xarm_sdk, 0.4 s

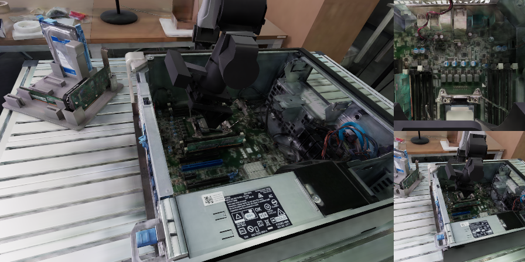R 334 108 49, 17 -26 -95, -85 -52 -1, 50. Camera 723 143 398, -69 -11 -71, -27 96 11
arm.set_servo_cartesian([333.7, 108.2, 49.2, -179.6, -17.9, -58.5])
arm.set_gripper_position(572)

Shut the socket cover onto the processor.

arm.set_servo_cartesian([326.3, 111.9, 108.2, -180.0, -22.7, -58.2])
arm.set_gripper_position(389)
